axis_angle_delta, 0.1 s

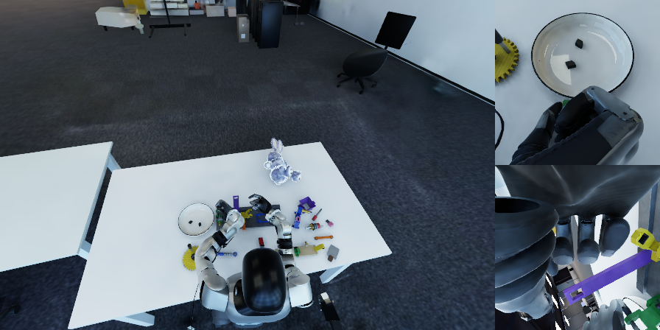R 395 1 161, 7 88 46, -94 -9 33, 25, tips 6 -78 135, 6 -116 133, 13 -77 86, 27 -80 86, 39 -82 70. L 372 164 78, -5 67 -74, 100 6 -2, 35, tips 7 69 135, 3 118 134, 10 78 85, 25 81 82, 38 84 71. Camera -129 50 1011, 66 -4 -75, -4 -100 2

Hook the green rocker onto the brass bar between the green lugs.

right rotation: -0.09 1.00 0.01 0.1; gripper: 2.8; thumb: 0.0 0.0 0.0; index: 0.0 0.0 0.0; ring: 0.0 0.0 0.0
left position: 0.0 -0.7 0.1; rotation: 1.00 0.00 0.00 7.7; gripper: 0.0; thumb: 0.0 0.0 0.0; index: 0.0 0.0 0.0
